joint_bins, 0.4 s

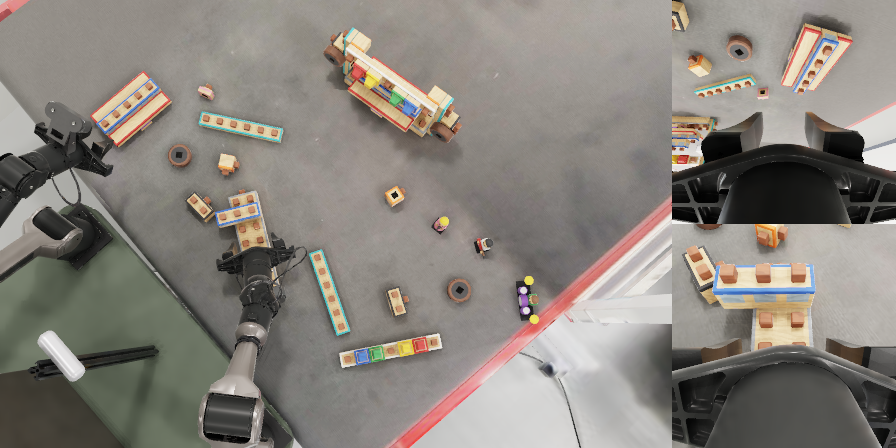R joints 41 106 -52 64 16 101, 283 15 47, 32 58 -75, 88 -48 -1, 80. L joints 12 45 -42 3 57 -4, 195 353 213, 59 17 -79, -27 96 0, 45. Camera 304 -226 1498, 10 10 -99, 74 -68 0

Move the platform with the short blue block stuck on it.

129 135 127 148 125 108 242 128 128 128 128 128 128 135
